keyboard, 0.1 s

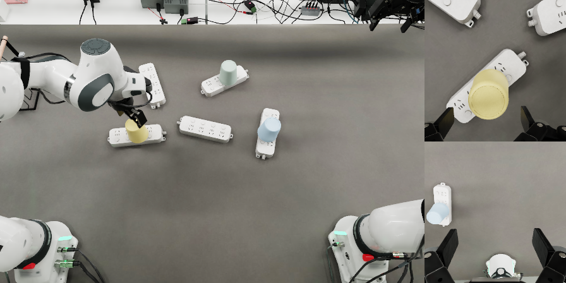R 516 607 612, -2 100 -6, 100 1 -5, 88. L -272 891 458, 1 100 -7, 83 -4 -56, 88. Camera 1034, 2 92 39, 100 -2 0

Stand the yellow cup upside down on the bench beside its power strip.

-
